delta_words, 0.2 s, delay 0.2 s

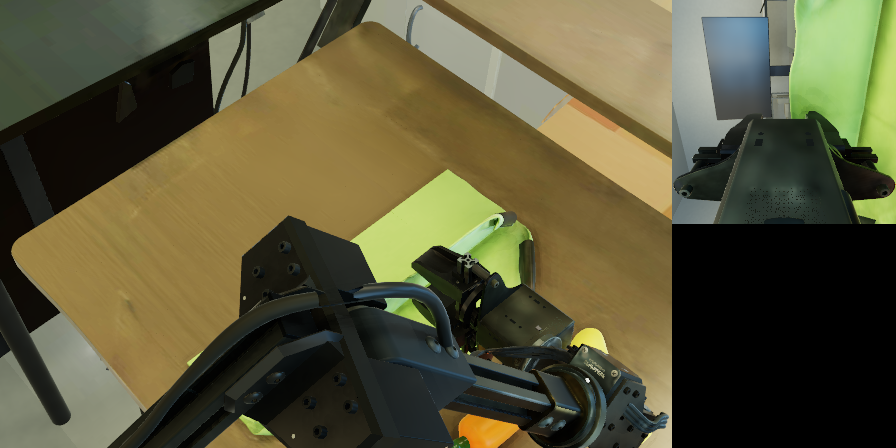R 71 531 360, -64 12 76, 8 99 -9, 33. Camera 615, 0 79 61, 100 0 0

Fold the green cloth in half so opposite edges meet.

R right 34 up 24 near 40 tipnear 9 cw 1 tipright 6 open 23
